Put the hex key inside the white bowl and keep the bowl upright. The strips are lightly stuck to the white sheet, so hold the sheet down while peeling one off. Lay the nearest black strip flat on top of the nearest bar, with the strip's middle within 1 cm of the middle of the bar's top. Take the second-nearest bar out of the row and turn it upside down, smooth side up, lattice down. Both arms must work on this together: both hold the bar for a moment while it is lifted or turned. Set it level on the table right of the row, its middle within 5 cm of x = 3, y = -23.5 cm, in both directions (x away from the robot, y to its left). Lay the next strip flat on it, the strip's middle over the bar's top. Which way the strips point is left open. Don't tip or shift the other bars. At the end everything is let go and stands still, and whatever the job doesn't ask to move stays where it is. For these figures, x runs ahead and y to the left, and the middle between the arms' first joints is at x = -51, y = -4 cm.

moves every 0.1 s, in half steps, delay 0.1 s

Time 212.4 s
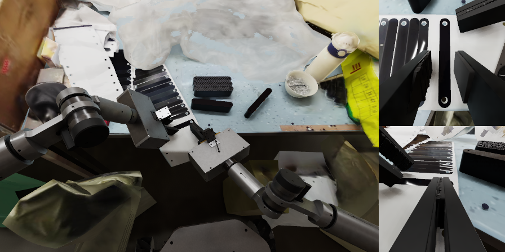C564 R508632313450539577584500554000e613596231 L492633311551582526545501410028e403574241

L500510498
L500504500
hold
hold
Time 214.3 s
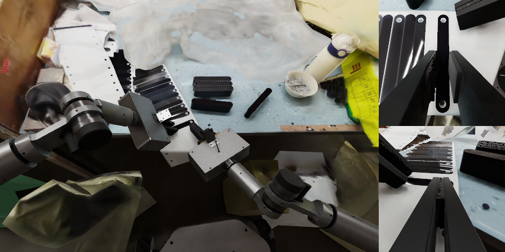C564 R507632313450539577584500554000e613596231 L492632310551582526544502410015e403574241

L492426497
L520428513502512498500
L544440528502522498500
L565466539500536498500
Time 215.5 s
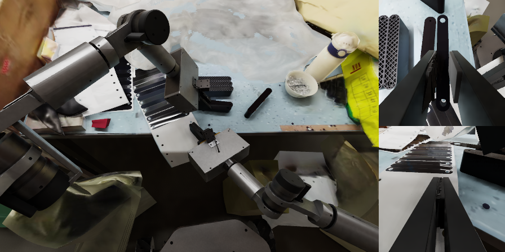C564 R507632313450539577584500554000e613596231 L519621325559581499497501400015e438558267

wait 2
L509500519
L519500539500500498500
L520506531
L512514518
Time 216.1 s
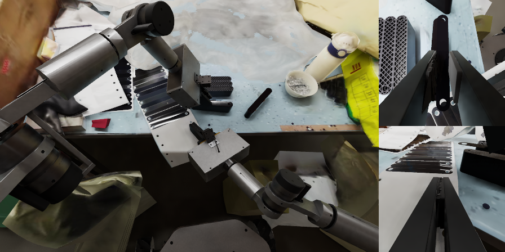C564 R507632313450539577584500554000e613596231 L521622331559581499496501400015e443555268

L505512507
L504504501
L502502500500500498514
L500500500500500498511
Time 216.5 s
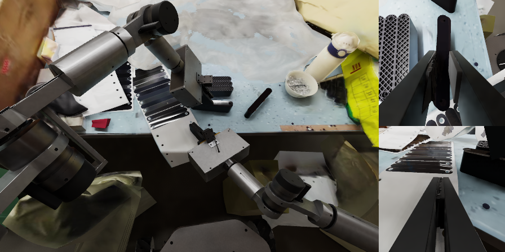C564 R507632313450539577584500554000e613596231 L521624332560580499496501400025e447553269

hold
hold
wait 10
L500484500
L500468500
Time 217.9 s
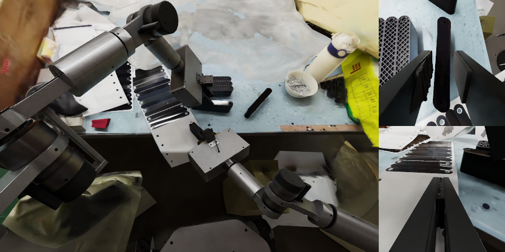C564 R507632313450539577584500554000e613596231 L522623331560580499496501400026e446554268

L473470492500488502500
L446476484500478502500
L431492470500466502493
L422508465499454504493
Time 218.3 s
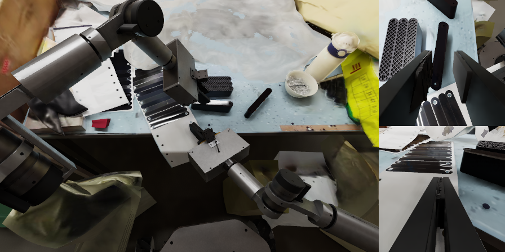C564 R507632313450539577584500554000e613596231 L513616329559580509515500401021e428559264

L417520460499456504494
L413522459499456504495
L415540460499472504500e431542428
L419554458500488502500e443538429
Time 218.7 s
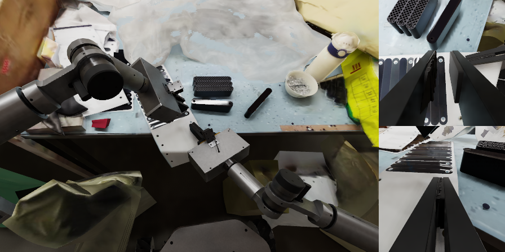C564 R507632313450539577584500554000e613596231 L495621321552582525543501410016e408568251

L449554475498494500500
L474552486
L489532494
L498516498
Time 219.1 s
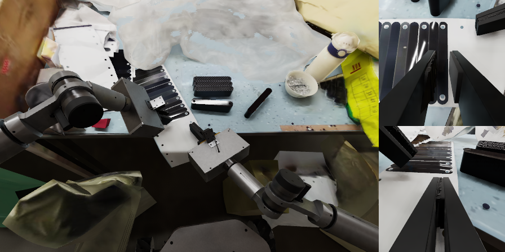C564 R507632313450539577584500554000e613596231 L487631317551582526545500411016e403572243

L500506500
hold
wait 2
L502504500500500500494
L504506501500502498494
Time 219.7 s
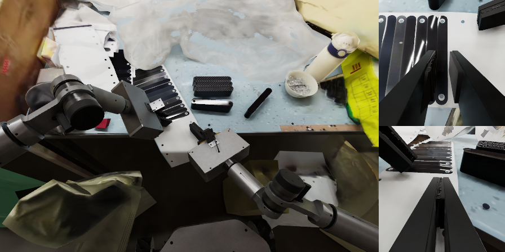C564 R507632313450539577584500554000e613596231 L488632317551582526545500411011e403573243

L504508501
L500510500
L500506500
hold
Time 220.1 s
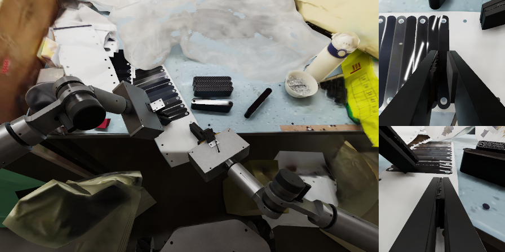C564 R507632313450539577584500554000e613596231 L488633318552581527545501411010e403573243

hold
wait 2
L500496498502498502500
L500492498
L501498496
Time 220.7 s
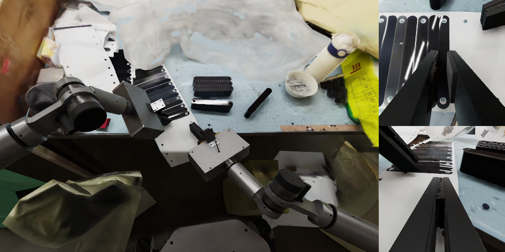C564 R507632313450539577584500554000e613596231 L488633318551582528545502411010e403573242

L499502496
L501506496
L500508500
L500504500
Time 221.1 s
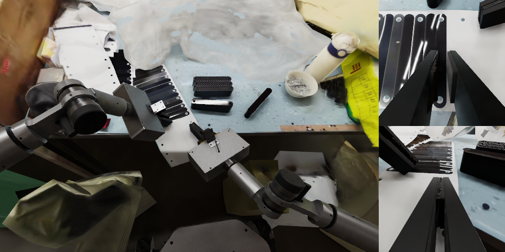C564 R507632313450539577584500554000e613596231 L488633317551582527545502411010e403573242

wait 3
L500502500
L498504502498502500500
L498504502
hold
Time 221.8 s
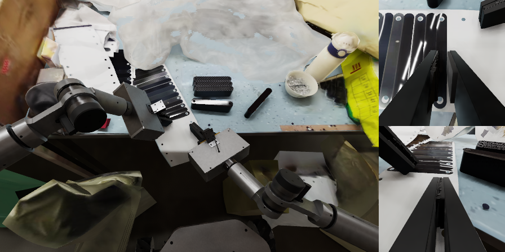C564 R507632313450539577584500554000e613596231 L488633317552581526545501410010e403573242

L500502502500500500490
L500502500500500500490
hold
hold
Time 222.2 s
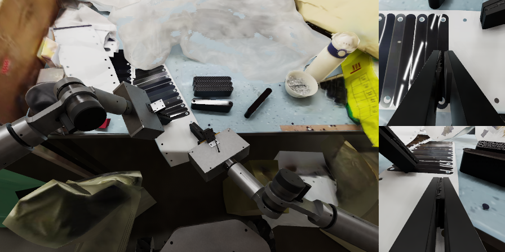C564 R507632313450539577584500554000e613596231 L488633318552581527544502410003e403573243

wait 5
R502502500498500500508 L498488498500500500508
L496476497
L494450497
Re511500534 L492426499
